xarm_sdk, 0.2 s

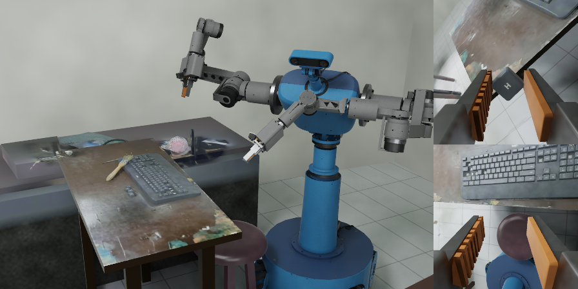R 402 -485 310, 46 1 -89, -54 -79 -29, 30. L 622 -114 176, 57 -51 -64, -82 -25 -52, 21. Base. Camera 2038 492 784, -84 -43 -34, -46 89 0
right.set_servo_cartesian([402.5, -484.7, 309.6, -162.0, -21.0, -40.9])
right.set_gripper_position(370)
left.set_servo_cartesian([621.5, -113.7, 175.6, -141.0, -34.0, -97.3])
left.set_gripper_position(268)
base.move(0.0, 0.0, 0.0)

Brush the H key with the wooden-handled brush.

right.set_gripper_position(347)
left.set_servo_cartesian([621.5, -113.9, 175.7, -141.1, -34.0, -97.2])
left.set_gripper_position(219)
base.move(0.6, -0.6, -1.2)
